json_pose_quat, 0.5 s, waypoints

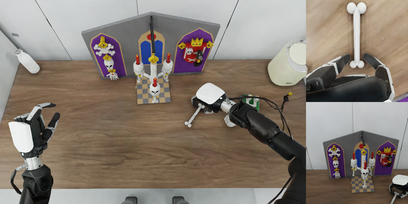R 492 -205 9, 1 -1 -100, 62 79 0, 27, tips -9 131 178, -6 179 172, -12 129 110, -34 125 105, -51 127 109. L 397 317 233, 75 -58 -31, 44 9 89, 25, tips 52 133 169, 48 180 163, 41 131 105, 62 128 97, 78 128 96. Camera 149 0 849, 41 0 -91, -1 -100 0
{"right": {"position": [0.492, -0.205, 0.009], "rotation": [0.004, 0.327, 0.945, -0.002], "gripper": 0.027, "thumb": [-0.009, 0.131, 0.178], "index": [-0.006, 0.179, 0.172], "middle": [-0.012, 0.129, 0.110], "ring": [-0.034, 0.125, 0.105], "little": [-0.051, 0.127, 0.109]}, "left": {"position": [0.397, 0.317, 0.233], "rotation": [0.563, 0.655, 0.478, 0.161], "gripper": 0.025, "thumb": [0.052, 0.133, 0.169], "index": [0.048, 0.180, 0.163], "middle": [0.041, 0.131, 0.105], "ring": [0.062, 0.128, 0.097], "little": [0.078, 0.128, 0.096]}}

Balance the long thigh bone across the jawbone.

{"right": {"position": [0.492, -0.202, 0.021], "rotation": [0.000, 0.325, 0.946, -0.002], "gripper": 0.000, "thumb": [-0.007, 0.140, 0.175], "index": [-0.004, 0.171, 0.170]}, "left": {"rotation": [0.563, 0.655, 0.477, 0.161], "gripper": 0.032, "index": [0.048, 0.179, 0.163]}}
